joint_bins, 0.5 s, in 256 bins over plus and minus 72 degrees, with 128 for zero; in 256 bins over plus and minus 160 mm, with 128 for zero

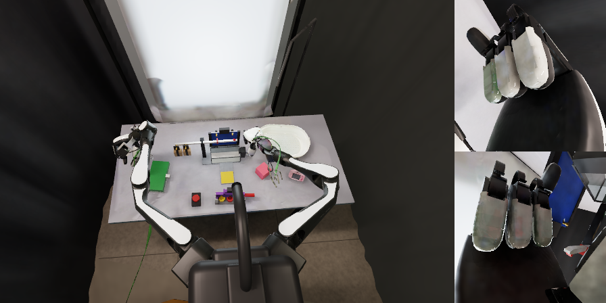R joints -22 -67 70 88 19 -142, 524 -114 96, -2 50 -86, -100 -9 -3, 52, tips 32 109 74, 36 34 81, 25 72 2, 41 69 -11, 56 66 -23. L joints 13 -77 121 45 80 33, 421 499 165, -44 -8 -90, 39 88 -27, 35, tips 28 -104 74, 31 -47 81, 11 -76 7, 25 -76 -5, 40 -76 -18. Camera -139 41 1219, 50 -3 -87, -5 -100 1

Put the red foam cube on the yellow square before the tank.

113 149 113 32 125 212 226 127 135 128 127 121 129 128 128 128 128 128 128 128 128 128 128 128 128 128 128 128 110 128 128 128 128 128 128 128 128 128 128 128 128 128 128 128
